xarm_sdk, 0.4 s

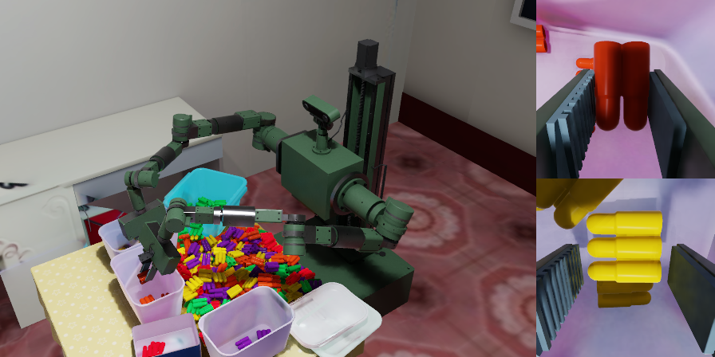R 703 -149 45, -10 8 -99, -99 -10 9, 50. L 798 54 124, 36 -22 -91, 4 -97 25, 28. Base. Camera 1171 1265 1306, -46 -68 -56, -83 56 0
right.set_servo_cartesian([703.3, -148.7, 44.7, 174.8, 4.8, -84.8])
right.set_gripper_position(496)
left.set_servo_cartesian([798.3, 53.7, 123.6, 164.5, -19.6, 7.5])
left.set_gripper_position(273)
base.move(0.0, 0.0, 0.0)

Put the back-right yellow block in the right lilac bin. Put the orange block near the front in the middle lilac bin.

right.set_servo_cartesian([703.2, -148.4, 44.4, 174.7, 4.9, -84.9])
right.set_gripper_position(514)
left.set_servo_cartesian([801.6, 44.1, 103.0, 164.1, -19.6, 6.7])
left.set_gripper_position(131)
